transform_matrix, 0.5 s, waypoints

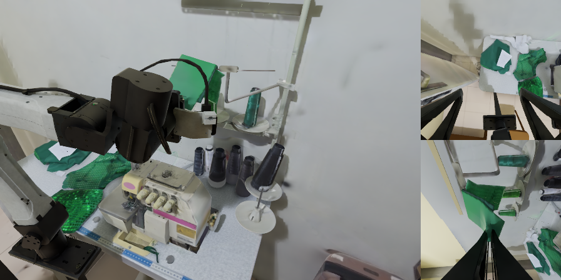R 213 -485 477, 100 6 -3, -3 1 -100, 8. L 273 261 416, 49 1 -87, -1 -100 -2, 98. Camera -202 -670 678, 80 21 -56, 28 -96 4
right matrix: 0.055 -0.033 0.998 0.213 -0.998 0.006 0.056 -0.485 -0.008 -0.999 -0.033 0.477; gripper: 0.008
left matrix: 0.871 -0.015 0.491 0.273 -0.024 -1.000 0.012 0.261 0.490 -0.023 -0.871 0.416; gripper: 0.098

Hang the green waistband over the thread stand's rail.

right matrix: 0.038 -0.025 0.999 0.236 -0.989 -0.147 0.033 -0.487 0.146 -0.989 -0.030 0.460; gripper: 0.000
left matrix: 0.871 -0.015 0.491 0.273 -0.024 -1.000 0.012 0.261 0.490 -0.022 -0.871 0.416
